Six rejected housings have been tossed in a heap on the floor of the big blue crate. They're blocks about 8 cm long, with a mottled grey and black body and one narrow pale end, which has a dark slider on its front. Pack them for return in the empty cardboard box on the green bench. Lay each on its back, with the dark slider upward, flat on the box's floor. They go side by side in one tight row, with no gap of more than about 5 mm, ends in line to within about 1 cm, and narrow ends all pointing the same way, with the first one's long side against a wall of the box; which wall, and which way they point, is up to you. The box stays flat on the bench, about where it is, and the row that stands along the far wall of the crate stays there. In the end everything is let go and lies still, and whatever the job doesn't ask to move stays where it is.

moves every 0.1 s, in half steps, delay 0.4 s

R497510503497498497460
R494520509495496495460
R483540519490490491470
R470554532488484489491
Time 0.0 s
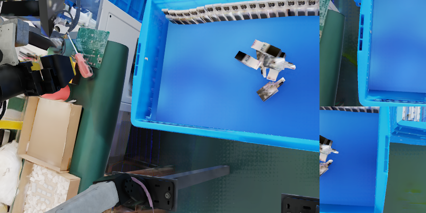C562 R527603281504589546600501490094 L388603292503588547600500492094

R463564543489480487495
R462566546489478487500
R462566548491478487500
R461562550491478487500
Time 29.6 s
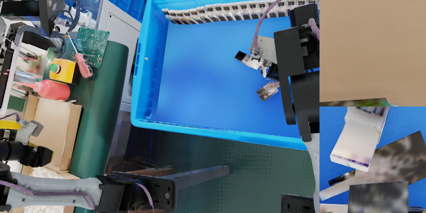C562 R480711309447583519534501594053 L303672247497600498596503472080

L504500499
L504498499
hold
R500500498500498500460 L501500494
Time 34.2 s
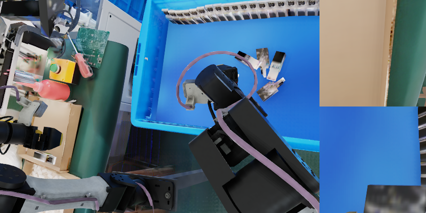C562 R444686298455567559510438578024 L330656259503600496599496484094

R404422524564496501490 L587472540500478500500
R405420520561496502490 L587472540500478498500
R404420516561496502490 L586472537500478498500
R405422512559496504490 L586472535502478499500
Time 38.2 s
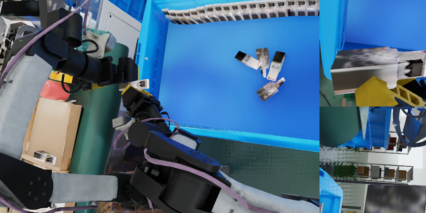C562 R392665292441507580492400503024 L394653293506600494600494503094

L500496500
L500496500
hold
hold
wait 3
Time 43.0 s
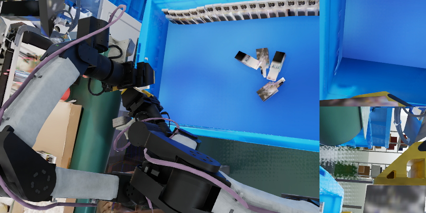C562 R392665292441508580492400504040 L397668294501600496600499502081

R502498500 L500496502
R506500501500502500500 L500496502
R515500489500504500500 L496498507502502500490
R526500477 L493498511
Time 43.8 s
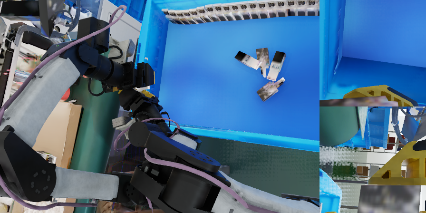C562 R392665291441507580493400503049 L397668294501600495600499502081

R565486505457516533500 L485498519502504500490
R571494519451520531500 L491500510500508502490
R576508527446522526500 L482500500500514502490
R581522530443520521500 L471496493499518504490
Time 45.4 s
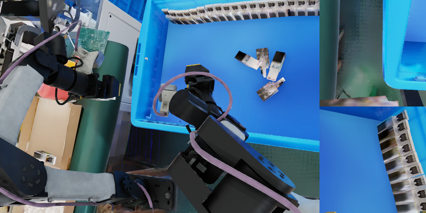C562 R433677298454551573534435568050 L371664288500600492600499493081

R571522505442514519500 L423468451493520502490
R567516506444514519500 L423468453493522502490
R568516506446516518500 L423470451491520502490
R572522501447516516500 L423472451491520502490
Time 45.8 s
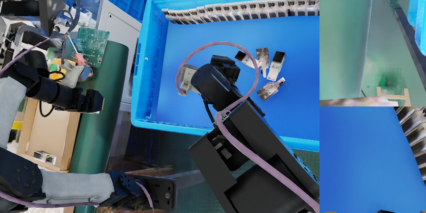C562 R447683302457566561545457578050 L359662279500599488599499489081

R568534498448518510500 L424476449490520500490
R563548495449520506500 L426482447488520499490
R534558488458512502500 L428484448486520497490
R509558481468506503500 L428482450486520497490
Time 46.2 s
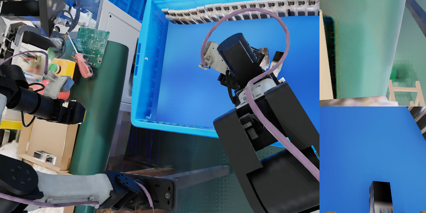C562 R459685308456574551557479579050 L346658272497599487599501485081

R493548480477502503500 L426482449488518497490
R487536485483500502500 L426482449488518497490
R489520487489500503500 L429482446488518497490
R489508487491498502500 L430482448489518495490
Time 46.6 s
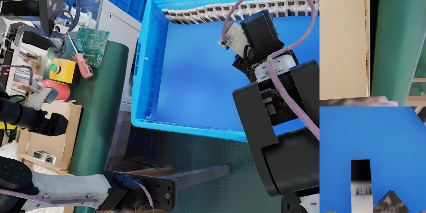C562 R468691313459580543565493576050 L333654265495599484598501480081

R492502484491498502500 L430482448489516495490
R491502486491498502500 L434484451489514495490
R492502484491498502500 L456490463491514496490
R492504482491498502500 L465496467491510494490
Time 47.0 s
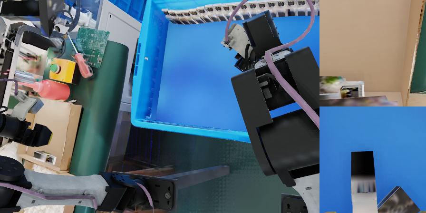C562 R468696313459582540566496575050 L321651258494598482597502476081

R494504482491500502500 L470500472493506494490
R497504485494500501500 L469502476495502495490
R500502490 L478514478495502495490
R501502494 L489520485495502495490
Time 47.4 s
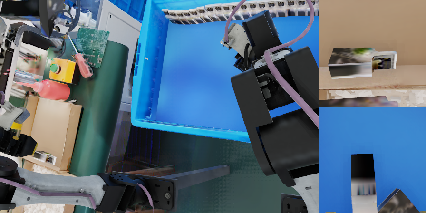C562 R467696313459582539565497576050 L310649252492597479596502473081

R501500496 L494524490495504495490
L496522493
L496524491
L498528491
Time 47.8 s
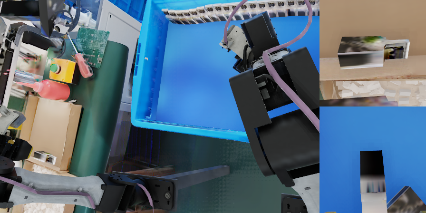C562 R467697311458583537565499576050 L306649249493597478596501474081

L498532491
L498534491
L498530491
L498522493
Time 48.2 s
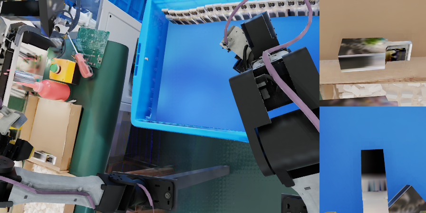C562 R467697311458583537565500576050 L305651249493597478596501473081

L496516493
R501496502 L498514491
R501496502 L498514491
R501496502 L500514492
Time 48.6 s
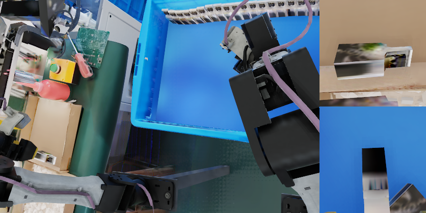C562 R467697311458583536565500576050 L306654249494597478596500473081

R501496504 L500512492
R501496504 L501508494
R501496504
R501496504
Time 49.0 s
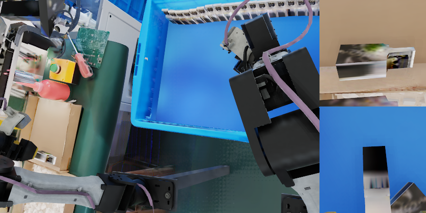C562 R467697310458583536565500576050 L305654249493597478596500473081

R499496504
R499496504
R501496504
R501496504
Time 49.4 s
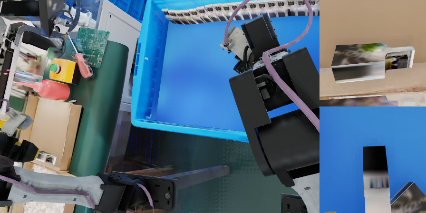C562 R467697310458583536565500576050 L305655248495597477596498472081

R500496502
R500498502
hold
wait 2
R507514498492500490500 L502508517513500499490
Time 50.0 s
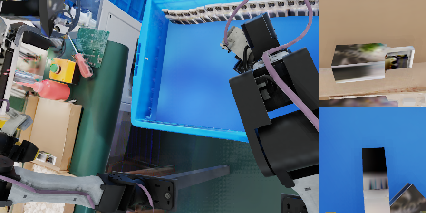C562 R467697311458583537565500576050 L305656248495597476596498472081

R511526497484502480500 L505516532526502496490
R504542501473500469500 L505530538537502492490
R493558502464496461500 L500538541545502494490
R482576500464494462500 L495544530535500498490
R482586488462492468500 L491548520526500502490
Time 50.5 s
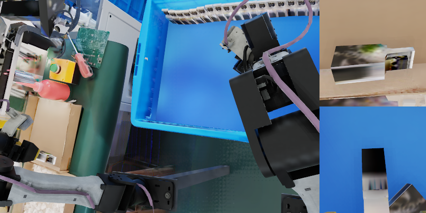C562 R467696311459584536566499575050 L305656248495597478596498472081

R495584478471496476500 L488548518517502504490
R503576480478498482500 L488546516513502505490
R507562479484500488500 L488536514511502505490
R503556486488500491500 L493530511508502502490
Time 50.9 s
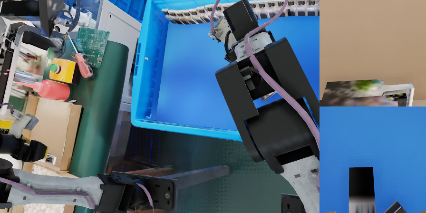C562 R462699318469590530564497577050 L307664250501600491596497473081

R500552490490498491500 L494524509508502500490
R498552493492498492500 L496520507506500499490
R500546492491498494500 L501516506507500498490
R501546488491500494500 L500510508
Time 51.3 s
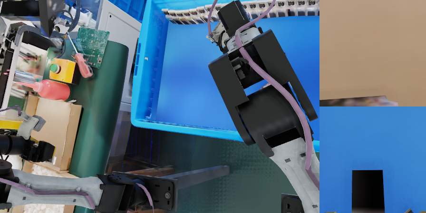C562 R461707317473594522563499578050 L307671250500600495596499473081

R500544490493500494500 L500506510
R498546491493500494500 L500504510
R498546493493498494500 L500504510
R498542493495498495500 L500504508
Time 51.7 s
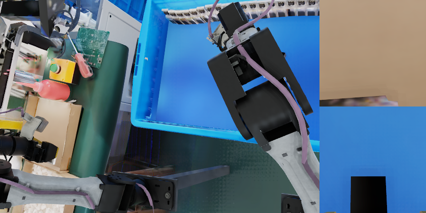C562 R460710317474594521563500578050 L307673250500600496596499473081

R500536492495500495500 L500504508
R502530492495500495500 L501502506
R502530490495500495500 L501502506
R505530489493500494500 L501502506
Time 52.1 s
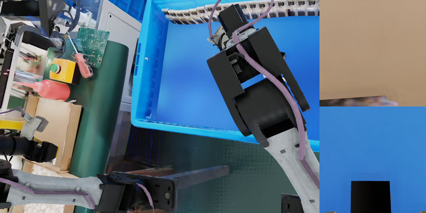C562 R460713317474595520562500578050 L307674250500600497596499473081

R505530489493500494500 L501502506
R505526489493500494500 L501502506
R502516490495500497500 L501502504
R501506494 L501502504
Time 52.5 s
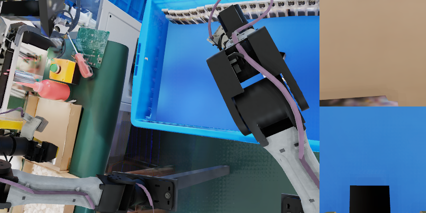C562 R459713318474594521562500578050 L307674251500600497596499473081

hold
hold
R503502497
hold
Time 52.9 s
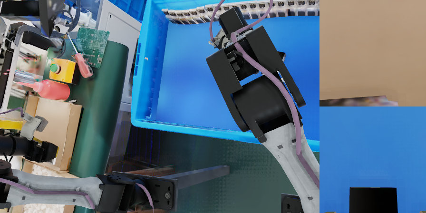C562 R460717317476595519562500579050 L307674251500600498596499473081

R500502498500500500460 L500498500500502500490
R500500500500500500460 L500494498
R500500500500500500479 L498490491
R501502496498500500487 L497488487
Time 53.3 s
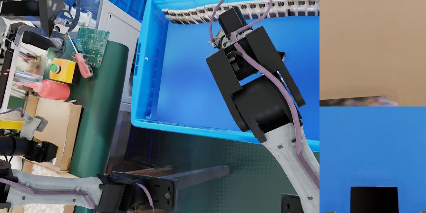C562 R460717316476596518562500579050 L307674251500600498596499473081

R501502496500500500488 L497486487498502500490
R501502496500500500488 L496490483
R501502496 L493492478
R501502496 L493494476495496503490
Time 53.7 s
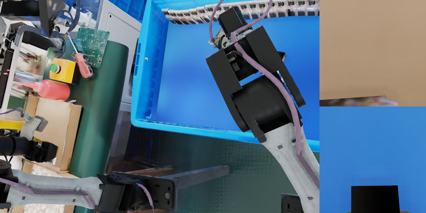C562 R460716317477596518562500578023 L307674251500600499596499472081

L493498476495496503490
R501502496 L493500476493496502490
L493500476491496504490
L493500476491496504490
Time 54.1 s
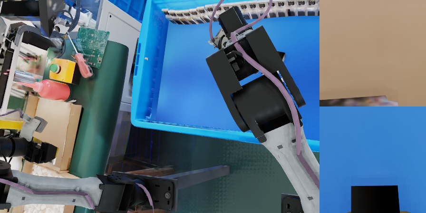C562 R460716317477596518562500578023 L307674251501600501595499470081

L493500476491496504490
L496500474491496502490
L496500474491496502490
L496500474491496504490
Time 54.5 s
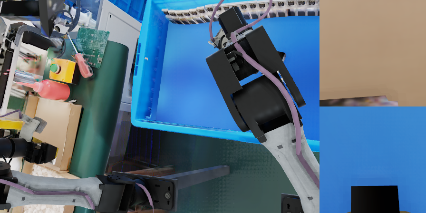C562 R460717317477595518562500578023 L307674251502600502595499470081

L495500476489496503490
L496500474489496503490
L496498481489496503490
L497494485489496503490
L499490485489496503490
L497486487489498503490
L494490480491496504490
L492492473491494504490
L492494473491496504490
L493496476491496504490
L493498476491496504490
L493498476491494504490
L493498476489494503490
L493500476489494503490
L493498476489496503490
L493498476489496503490
L493498476491496504490
L495498478491496504490
L495498478491496504490
L496494483491496504490
L497488485491496504490
L499482485491496502490
L499476487491498502490
L498478489493496502490
L497480487495496503490
L497484489495496503490
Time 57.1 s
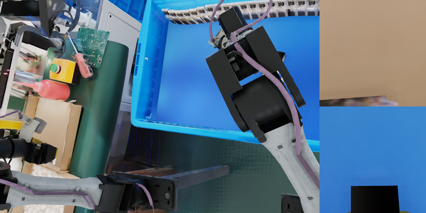C562 R460717317477595518562500579023 L306674250501600502595499470081

L497486489495496503490
L498490491
L498496493
L499498494
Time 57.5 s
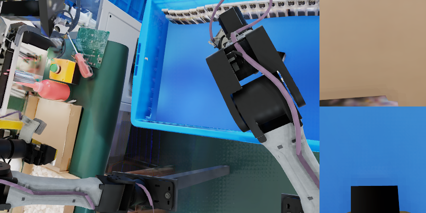C562 R460717317477595518562500579023 L306673249501600500596499471081

L499496494
L499494494
L499494494
L499494494
L499494494
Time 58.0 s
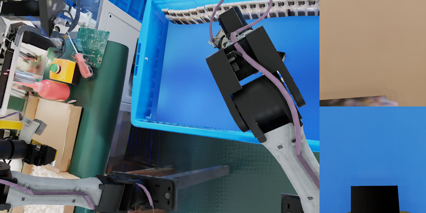C562 R460717317477595518562500579023 L306674249501600500596499471081

L501494494
L501494496
L503494497
L503494497
L503494497
L502494499
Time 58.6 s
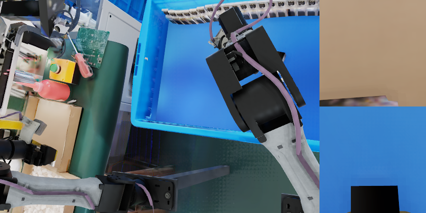C562 R460717317477595518562500579023 L306674248501600499596499472081

L502494499
L502494499
L502494500
L502494500
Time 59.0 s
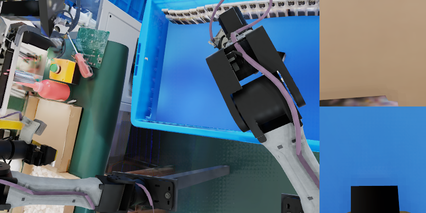C562 R460717317477595519562500579023 L306674248500600499596499472081

L501494502
L501494502
L499496504
L497496503
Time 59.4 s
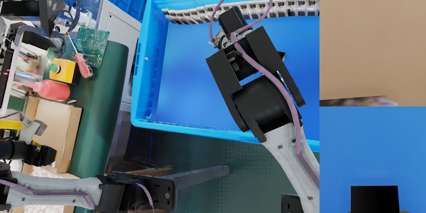C562 R460717317477595518562500579023 L306674248500600497596499473081

L497498503
L497498503
L497498503
L497498503
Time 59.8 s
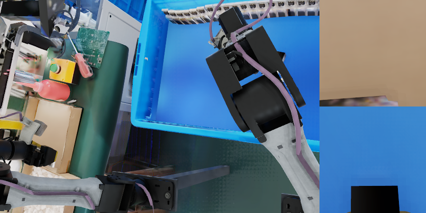C562 R460717317477595518562500579023 L306673247501600497596498473081

L497498503
L497498503
R503492497 L497498503502500500514
R503484497 L497498503502500500514
R503460495 L497498503502500500511
R506436493 L497496503
R500410490494508507490 L497480503
R490386500497514514490 L497464503
R471382508498524526490 L499442504
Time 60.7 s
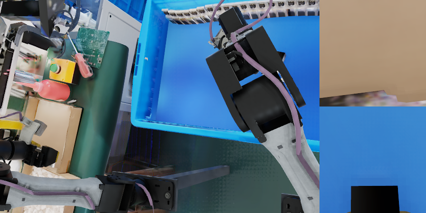C562 R460717316477595519562500579023 L306673247501600497596498473094

R458392504495532536490 L503426503
R449410500492536543490 L516422512505500495500
R441420498491536547490 L526424521511500490500
R431418504492534551490 L550442531519500482500
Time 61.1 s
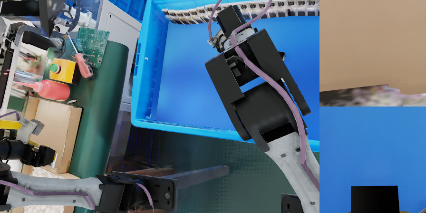C562 R460709314476596516565503576023 L305670248500600498596500473094

R423408512493534554490 L567456539525498475500
R419400520495532556490 L583472547528498470500
R421396522495532556490 L592480553530498468500
R421396520492530558490 L598486556533500467500
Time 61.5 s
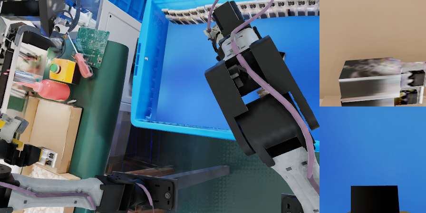C562 R456700312465592515576519563023 L304657250498600502596503473094

R422398516488528559490 L602490553533500465500
R422396516486524558490 L600490553533498465500
R422394516484520558490 L598488554533498465500
R424390515482518557490 L596486556533498465500
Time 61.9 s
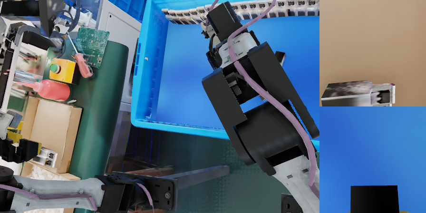C562 R447694311449584516579539547023 L314651256507598516596497472094

R425386513482516559490 L596484556533498465500
R425384513480512559490 L596484556534496463500
R425384513478508558490 L596482554534496463500
R428384509474504556490 L594482554534496463500
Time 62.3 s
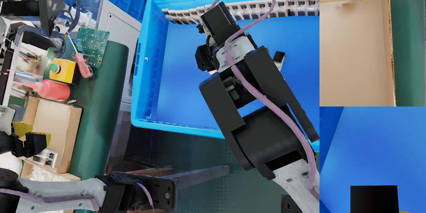C562 R438688311434574515574561529023 L327648263520593531595489471094

R427386511472502555490 L594480554534496463500
R427386513471498553490 L592480555534494461500
R427392511469494550490 L588478554534494461500
R430404508466490547490 L583478555534492461500
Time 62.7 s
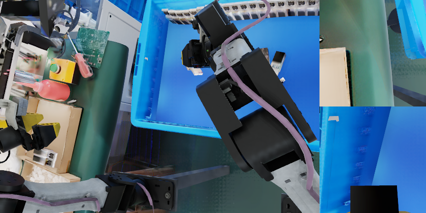C562 R430680310420560511561579510023 L341645270532583545593481468094

R436414503463486543490 L581476555532492462500
R438416502462482540490 L581476555530492460500
R438412500460480538490 L580476552529490458500
R441408498461476534490 L579478550522488452500
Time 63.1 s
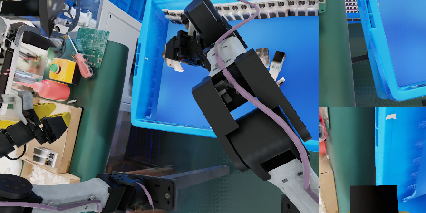C562 R420669310410543504542590493023 L355642277544569557589471466094

R441408496462472530490 L577480549517486446500
R443412497463468526490 L572484550513484448500
R446416495466468523490 L570490550508484449500
R465434494478474515490 L542492539507488463500
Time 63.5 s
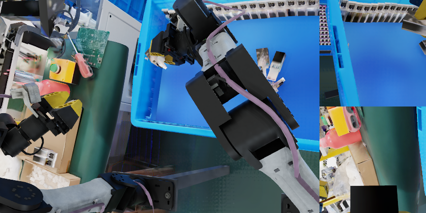C562 R411663311404527492528592472023 L368639284553553566585461463094

R470442497490478514490 L529494544518494484500
R472446504501482515490 L519498548527498500500
R475452510507486514490 L523504541525500506500
R482460506509490513490 L517496541526502512500
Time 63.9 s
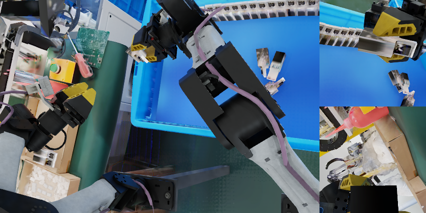C562 R402654311404514476523587456023 L382638289559538571576445466094

R487464503510492511490 L506492543523500514500
R491466504512494509490 L505498538521500513500
R493468504514496510490 L503502530516498512500
R495470503514496510490 L502504525514498512500
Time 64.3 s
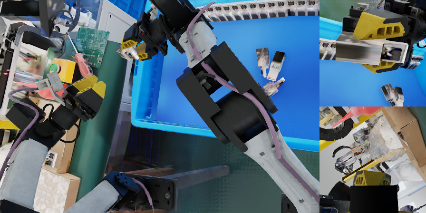C562 R398651311405509469523584452023 L388639293559530575575445463094

R495474503512496509490 L503502523512500511500
R495474503512496509490 L507504522512502511500
R495474503512496509490 L507508520512502511500
R496474501513498507490 L508512518510502509500
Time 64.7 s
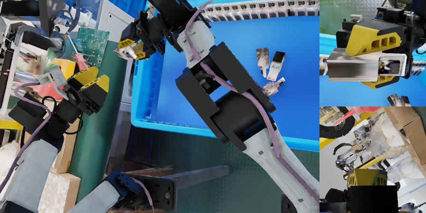C562 R397650312406508468523584452023 L390637297559526576576452457094

R498480501509498506490 L503514515506500508500
R500488500505498503490 L499514512
R500490500 L498514510
R500494500 L498514510
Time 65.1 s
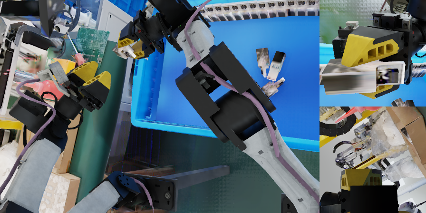C562 R397648312406507467522586454023 L392636299560524576577458452094

L498514508
L498516508
L497514505
L497510503
